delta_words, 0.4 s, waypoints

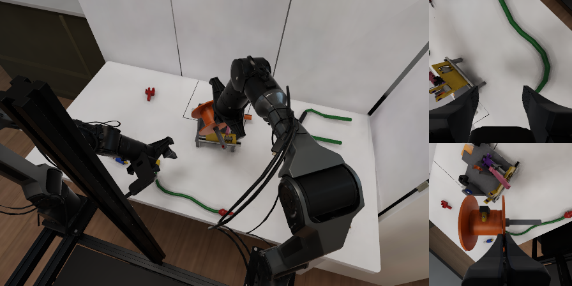R 13 536 452, -25 93 26, 41 35 -84, 3. L -150 688 411, 47 85 25, -79 53 -32, 63. Camera 799, 0 82 57, 100 0 0

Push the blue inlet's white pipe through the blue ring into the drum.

R right 4 away 36 tipaway 8 ccw 15 tipright 12 close 3 L left 35 down 15 away 1 ccw 12 tipleft 16 close 8
